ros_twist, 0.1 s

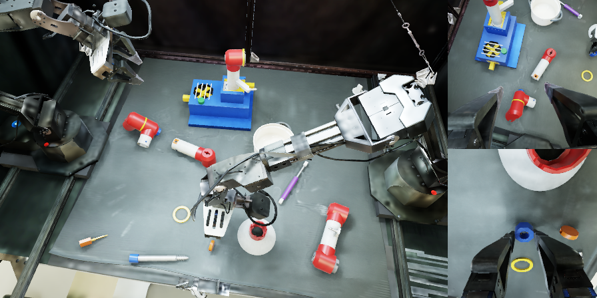R -158 11 25, 0 1 -100, -100 0 0, 25. L 84 230 265, 20 -59 -78, -95 -32 0, 59. Camera -426 -59 777, 53 9 -84, 15 -99 -2

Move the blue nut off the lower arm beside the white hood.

right_twist: {linear: {x: 0.004, y: 0.003, z: -0.001}, angular: {x: 0.00, y: 0.00, z: 0.00}}
right_gripper: {position: 0.000}
left_twist: {linear: {x: 0.000, y: 0.000, z: 0.000}, angular: {x: 0.00, y: 0.00, z: 0.00}}
left_gripper: {position: 0.059}
